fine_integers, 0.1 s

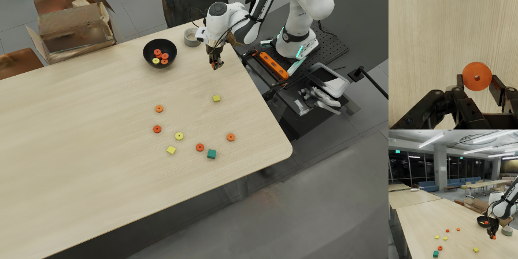R 416 -83 87, -2 -2 -100, 12 99 -2, 35. Camera 1014 682 1303, -25 -38 -89, -85 53 0
41634,-8324,8693,-1934,-31158,261,3488

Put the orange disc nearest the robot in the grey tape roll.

40554,-16696,9089,-2524,-31282,-56,2
